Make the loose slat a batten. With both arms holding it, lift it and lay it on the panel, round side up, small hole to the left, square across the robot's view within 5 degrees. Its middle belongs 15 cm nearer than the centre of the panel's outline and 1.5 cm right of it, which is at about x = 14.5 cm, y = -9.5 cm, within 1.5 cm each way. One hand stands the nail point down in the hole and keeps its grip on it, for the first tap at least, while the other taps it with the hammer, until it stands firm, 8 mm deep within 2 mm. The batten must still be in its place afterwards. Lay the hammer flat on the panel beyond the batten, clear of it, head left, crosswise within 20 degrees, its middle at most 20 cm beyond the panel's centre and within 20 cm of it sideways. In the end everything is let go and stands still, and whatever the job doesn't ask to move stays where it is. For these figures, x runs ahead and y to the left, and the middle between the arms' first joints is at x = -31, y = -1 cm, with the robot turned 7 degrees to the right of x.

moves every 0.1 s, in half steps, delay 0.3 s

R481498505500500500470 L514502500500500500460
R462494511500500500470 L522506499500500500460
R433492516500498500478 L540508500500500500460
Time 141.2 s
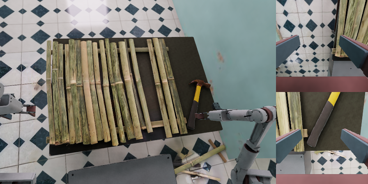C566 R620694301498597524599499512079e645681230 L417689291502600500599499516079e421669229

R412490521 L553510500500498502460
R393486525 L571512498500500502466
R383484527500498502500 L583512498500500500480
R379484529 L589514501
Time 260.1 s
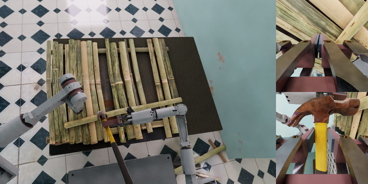C566 R494676281403518482517598502025e593680213 L463706302493600496565502424002e408649247

R468508487e510504499 L469502489498546502500
R477510493e523508507 L471502492498542502500
R491510495 L482500495498522502500e494508489
L494500499e509514491
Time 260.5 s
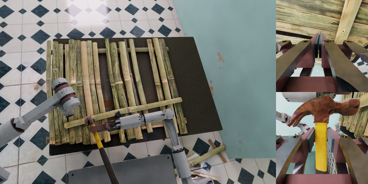C566 R484678276403512480512599502025e593680212 L455706300489599498530501405002e403649245

L504502499
hold
hold
L502504498
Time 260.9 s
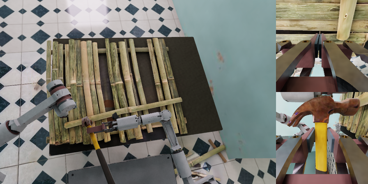C566 R483680276403513480513599502025e595681212 L452706299488599498520500402002e401650243

L505506495
L505508493e516526484
L505508495e521530483
L507512495
L503512496
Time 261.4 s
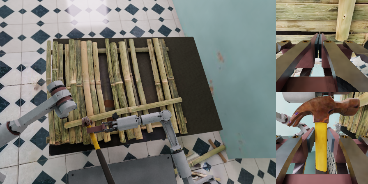C566 R483680276403513480513599502025e595681212 L453707298487599498520500402002e402651243

L500506498
Le507510493
Le507510493
hold
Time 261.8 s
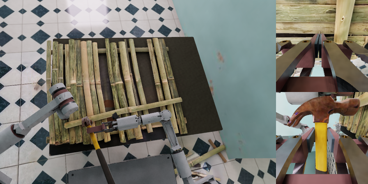C566 R483680276403513480513599502025e595681212 L454709297488599497520500402002e404654241

hold
hold
L500500500500500498513
L502500500500500498513
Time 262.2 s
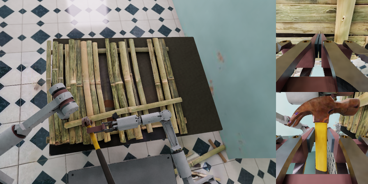C566 R483680276403513480513599502025e595681212 L454709297488599498520500402002e405655240

L502494500503500492509
L502488500504500484500e489514478
L500490500506500473500e472520459
L506492501507500463500
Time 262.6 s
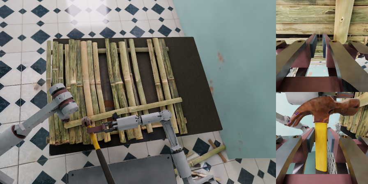C566 R483680276403513480513599502025e595681212 L455708298491600499520501402013e404656238

L500494500509498455500
L500496500510498447500
L496502497510498447500
L494504497510498447500
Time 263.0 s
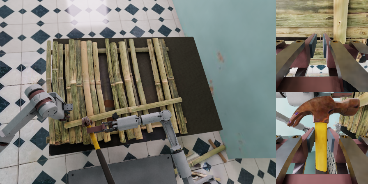C566 R483680276403513480513599502025e595681212 L456706298519598505519501402013e397660227

L492508497509498453500
L492510499508498459500
L494508499507498469500
L494506497503498478500
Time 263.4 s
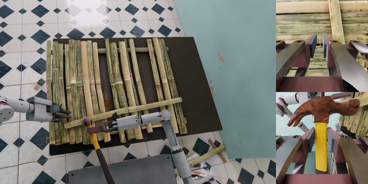C566 R483680276403513480513599502025e595681212 L457706298556582512519501402013e389665210

L496502499501498490500
hold
hold
hold
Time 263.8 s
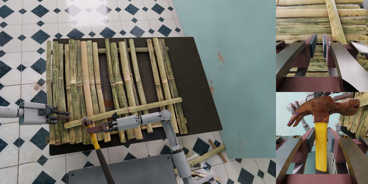C566 R483680276403513480513599502025e595681212 L456708298569571514520501402013e389668202

hold
L500508500
L500516498
L500510498
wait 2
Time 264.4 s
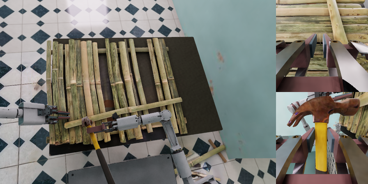C566 R483680276403513480513599502025e595681212 L456709298569571515520501402013e389668201

hold
L500500500500502500491
L500500500500502500491
hold
hold
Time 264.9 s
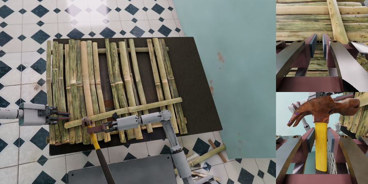C566 R483680276403513480513599502025e595681212 L456709297570570514520500402009e389668201

hold
hold
hold
hold
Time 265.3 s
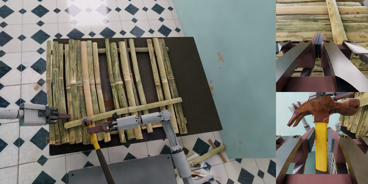C566 R483680276403513480513599502025e595681212 L456710297570570514520500402001e389668201

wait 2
L500488500
L500476500
L502454502496496501500
L502438502493492503500
L503448505484482512500
L507464505471470520500
L511472506469468522500
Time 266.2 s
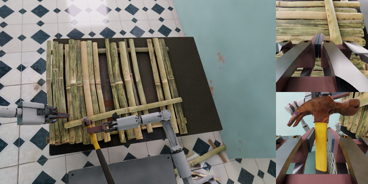C566 R483680276403513480513599502025e595681212 L457701297569572514522497403001e388666204

L511478506469466520500
L512482504467466519500
L514486502467466521500
L514490502469466522500
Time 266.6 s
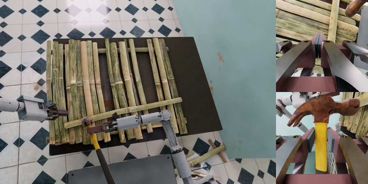C566 R483680276403513480513599502025e595681212 L457695298552585510549479415001e390663215

L512492498469468520500
L513494496467468519500
L513494496467466521500
L513496496467466521500
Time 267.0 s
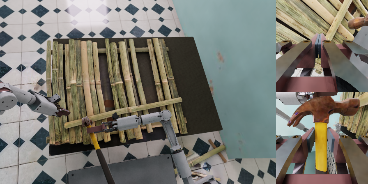C566 R483680276403513480513599502025e595681212 L459694297536593498573470439001e397659229

L513498494467466519500e561486549
L513498494467466519500e562486545
L515498492467466521500
L513498492467466521500
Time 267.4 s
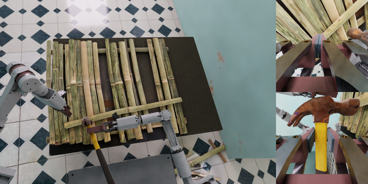C566 R483680276403513480513599502025e595681212 L460694295523595480591472470001e408655241

L513500492467464519500
L513502494467466519500
L513504494467468519500
L511512494476474515500
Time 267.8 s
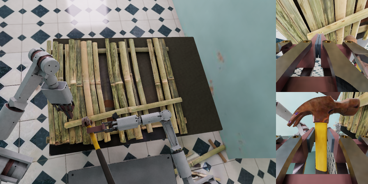C566 R483680276403513480513599502025e595681212 L463694293515590460599484503001e419651249

L509520495482482512500
L504524499491490507500
L502522500
L500512498
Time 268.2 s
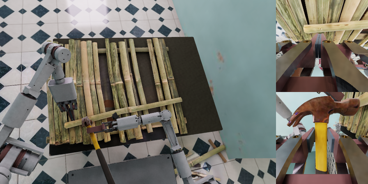C566 R483680276403513480513599502025e595681212 L464697291514583446597499524001e426648254

hold
hold
hold
R490500499 L500504498506502501500
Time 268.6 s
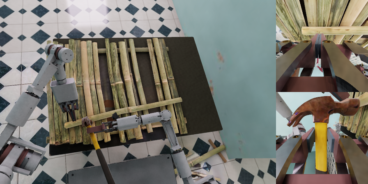C566 R483680276403513480513599502025e594681212 L465699292515583446597500526001e427648254

R482498499 L499510496514502502500
R472496498 L499512496510500501500
R466494497e510502516 L501514496
R462494496e513504520 L500514500
R462500494 L500514500
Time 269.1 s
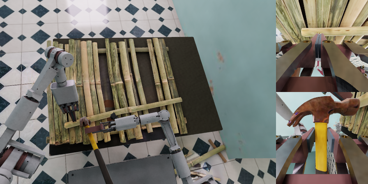C566 R480680276403513480513599502025e594681213 L465701291514586451597499525001e426650252

R464498497 L500514500
R464496499 L500514500
R471500502e509500522 L500514500
R477502503e519504525 L500514498
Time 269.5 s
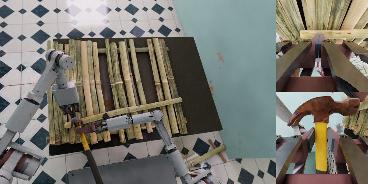C566 R472679275403513480513599502025e594680217 L465704291514586451597499525001e426652251

R490506499 L498508498
hold
hold
hold
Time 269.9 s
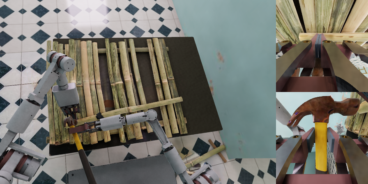C566 R467679275403513480513599502025e593680220 L465706291514586451597499525001e426652250

hold
R501450494
R500400488
R499356494
R498334500e494482566
R497358504e501482573
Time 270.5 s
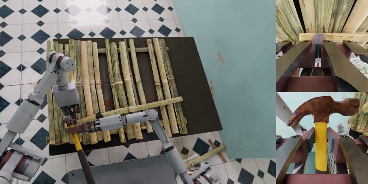C566 R467669274403513480513599501025e593679222 L465706291514586451597499525001e426652250

R500396502
R502448500
R500484500
R500580502
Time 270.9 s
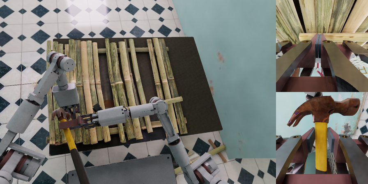C566 R467639274403514480514599501025e592677231 L465706291514586451597499525001e426652250

R500660500
R502756498e551536431
R503822496e535524442
R503638494495502495490
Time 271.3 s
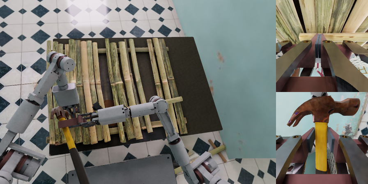C566 R467654275403513480513599504025e593678229 L465706291514586451597499525001e426652250

R501420492492500497490
R500500500500500500475
R500500500500500500477
R501480504483504491477
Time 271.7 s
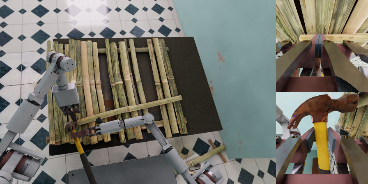C566 R467682274403514480514599500025e598681221 L465706291514586452597499525001e426652250

R497472504502500502477
hold
R502504498
hold
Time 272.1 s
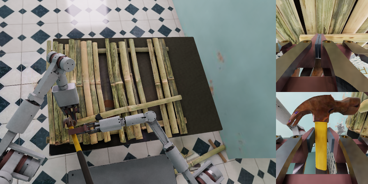C566 R467682274403514480514599501025e598681222 L465706291514586452597499525001e426652250

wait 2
R508482503 L499494506500500500508
R518462505 L498490512500500500508
R532458529515490494490 L497486520500500500506
R545462551530478488490 L494484525
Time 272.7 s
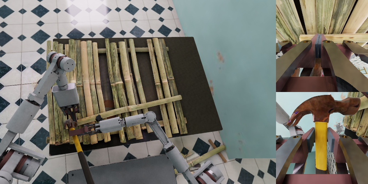C566 R468681274403514479514599501025e599681225 L465706291514586451597499525002e426651251

R550468574539470485490e523450649 L486482516
R551480580543466484490e515430658 L477480507
R550480584545466482490 L469476506
R549480582545466482490 L459470506
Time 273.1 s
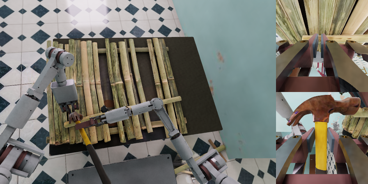C566 R476673282409526467520596521025e602675242 L463704295513586451597500525006e425648253

R548482584545466484490 L456470508
R551486582545466482490 L458470508
R553498582545466482490 L465474507
R555508583543464482490 L473478506
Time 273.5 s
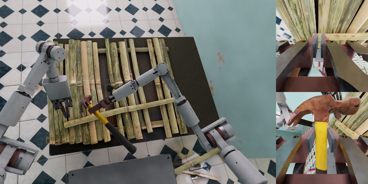C566 R488670300424549457520580557025e603656270 L455698296513586451597500525006e421646254

R557520583543466482490e475414547 L486488502
R559526583543466482490e460436522 L496498501
R555526579541466482490
R552522576541466484490
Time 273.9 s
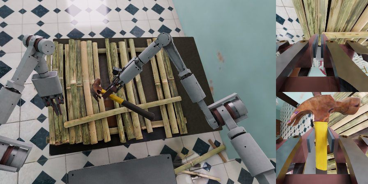C566 R501673318445573460509552585025e598637284 L449693297513586451597500525006e418643255

R550522574540464486490
R550524576542464486490
R545544567536468487490
R549568566535470485490
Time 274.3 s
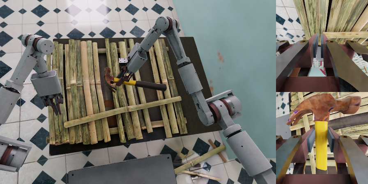C566 R515679336467591476488522597025e588629284 L449693297513586451597500525006e418643255

R531586537520484491490
R511594510505496497490
R504574499
R504550499e496516487
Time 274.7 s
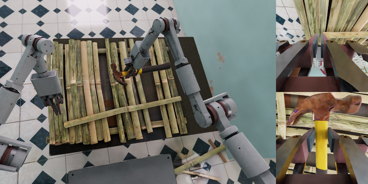C566 R523692349478597492470501595025e585630283 L449693297513586451597500525006e418643255

R502534500e496512489
R499526496
R500514498
R502504500
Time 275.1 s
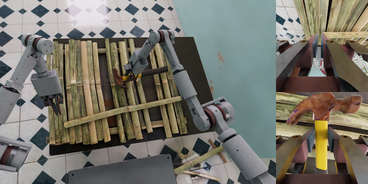C566 R524705348479597492469501595025e586634281 L449693297513586451597500525006e418643255

hold
hold
hold
R502500500502500500528
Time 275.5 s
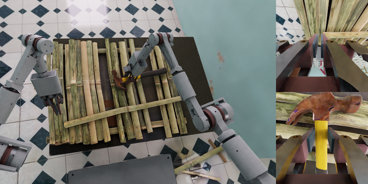C566 R523707348479597492469501595025e586634280 L449693297513586451597500525006e418643255

R500500500500500500528
R500502500500500500524
R502500498500500500507
hold
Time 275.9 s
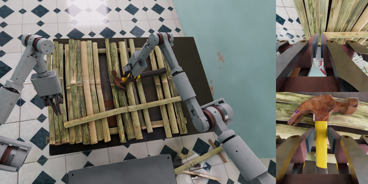C566 R523706349478597492469501595045e586635280 L449693297513586451597500525006e418643255

hold
hold
hold
hold
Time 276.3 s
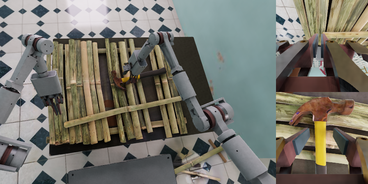C566 R523706349478597493469500595051e586634281 L449693297513586451597500525006e418643255

R504484503
R506468503
R511446506
R517428507
R517424509
R517424509
R513440508
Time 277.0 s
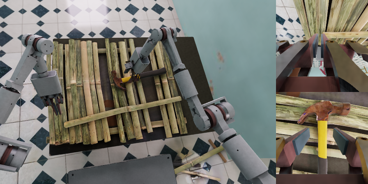C566 R526695349478597492468501595051e587633282 L449693297513586451597500525006e418643255

R509456505
R504478503
R502494502
R500500500
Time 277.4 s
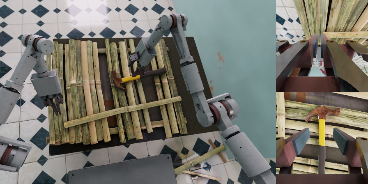C566 R528683350478597492468501595051e588629284 L449693297513586451597500525006e418643255

hold
hold
hold
hold
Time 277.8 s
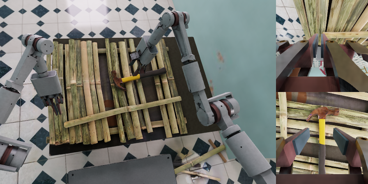C566 R529682350478597492468500595051e588629284 L449693297513586451597500525006e418643255

hold
hold
hold
hold
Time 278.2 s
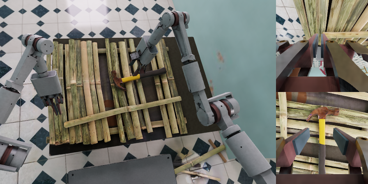C566 R529682350478597492468500595051e588629284 L449693297513586451597500525006e418643255

hold
hold
hold
hold
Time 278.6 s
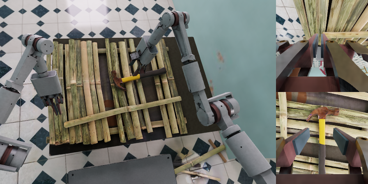C566 R529682350478597492468500595051e588629284 L449693297513586451597500525006e418643255

done
